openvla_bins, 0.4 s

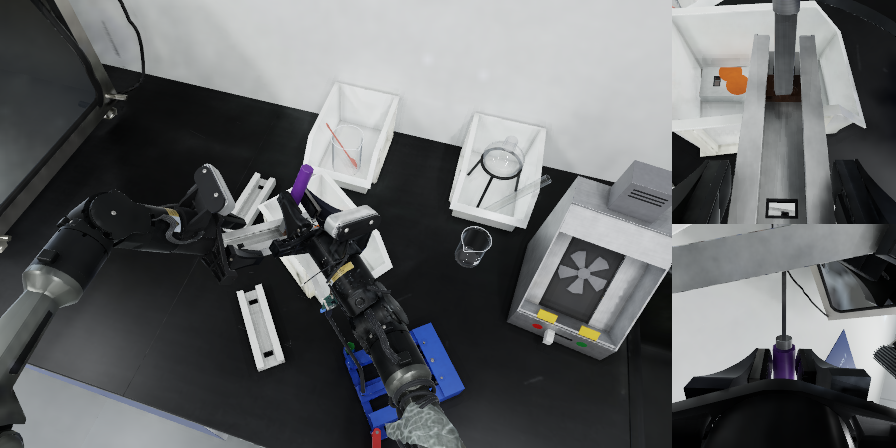R -59 -36 660, -54 -77 33, -73 24 -63, 18. L -139 25 684, 63 13 77, 46 73 -50, 47. Camera 790, 1 -54 -84

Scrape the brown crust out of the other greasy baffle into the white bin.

140 126 136 128 128 126 0 128 128 128 128 128 128 9
